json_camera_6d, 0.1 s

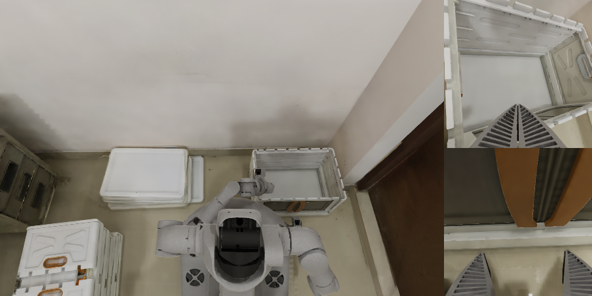R 429 463 1682, 2 -16 99, 100 -1 -2, 119. L 289 221 1489, 51 12 85, 86 -11 -50, 0. Camera 1725, -2 -51 -86
{"right": {"position": [0.429, 0.463, 1.682], "rotation": [-0.017, -0.986, -0.164, 1.000, -0.014, -0.018], "gripper": 0.119}, "left": {"position": [0.289, 0.221, 1.489], "rotation": [-0.028, -0.987, 0.159, 0.857, -0.105, -0.504], "gripper": 0.000}}

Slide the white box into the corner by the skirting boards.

{"right": {"position": [0.420, 0.465, 1.690], "rotation": [-0.026, -0.987, -0.160, 1.000, -0.025, -0.004], "gripper": 0.120}, "left": {"position": [0.277, 0.213, 1.485], "rotation": [-0.022, -0.993, 0.114, 0.865, -0.076, -0.496], "gripper": 0.000}}
